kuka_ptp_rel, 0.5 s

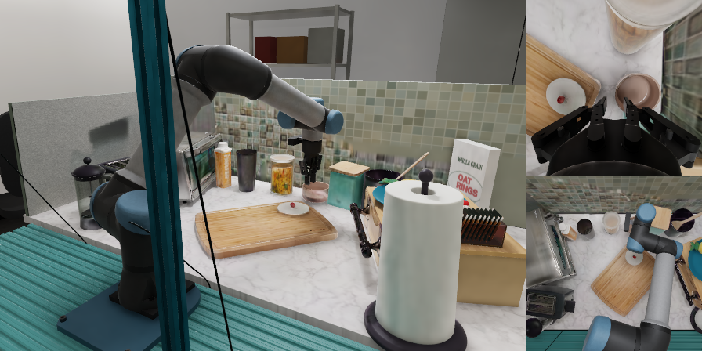R joints -198 -51 76 -115 -90 -100, 731 -92 100, 0 0 -100, 99 -13 0, 34. Camera -510 -578 527, 83 46 -30, 49 -87 0

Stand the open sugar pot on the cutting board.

PTP_REL {A1 0.11, A2 0.75, A3 0.37, A4 -1.11, A5 0.02, A6 0.12}
GRIP(33.7)
